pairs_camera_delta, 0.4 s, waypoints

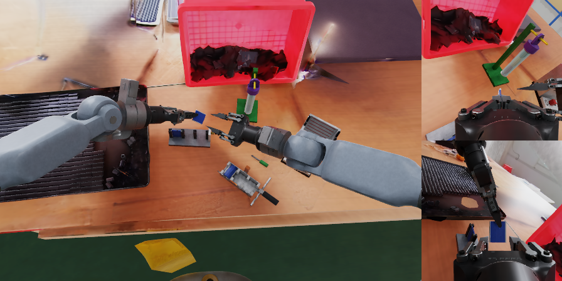R 2 -58 867, -77 -29 56, 36 -93 1, 36. L -47 -79 879, 73 -6 68, 67 26 -70, 3. Camera 901, 1 -43 -90

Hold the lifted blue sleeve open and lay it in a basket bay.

R: position x=+0 y=+0 z=+0 grip=+2 | L: position x=+2 y=+1 z=+0 rotation rx=+0.0 ry=+0.3 rz=-0.1 grip=-3
